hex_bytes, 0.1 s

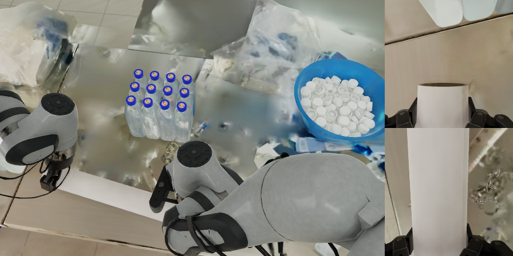R -2 956 252, -2 99 -10, 30 11 95, 67. L -393 959 375, -30 95 -12, 29 21 93, 67. Camera 985, 0 87 49, 100 0 0

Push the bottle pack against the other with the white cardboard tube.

7DC8877387FC7F97E0B3880D8437327FE7F67DFB26
